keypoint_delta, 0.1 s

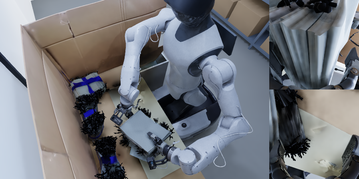R -70 1029 431, -16 96 -22, -80 1 60, 115. L 93 980 264, -65 53 55, -30 -84 45, 121. Camera 1186, 0 85 53, 100 0 0

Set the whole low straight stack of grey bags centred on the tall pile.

R514506477513495494501504496 L498502486500495501496498503
